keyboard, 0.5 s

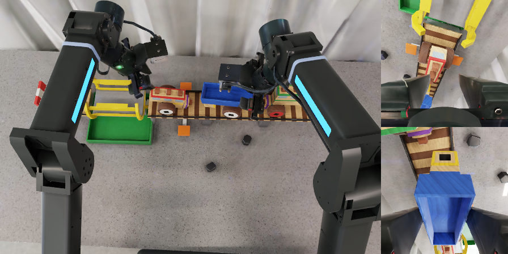R 131 666 317, -30 95 7, -18 2 -98, 52. L -116 656 363, 42 91 6, -25 5 97, 46. Camera 845, -1 94 33, 100 1 0

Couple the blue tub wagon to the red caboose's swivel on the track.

R> f1 x40 L> a2 f10 s7 i2 e9 j3
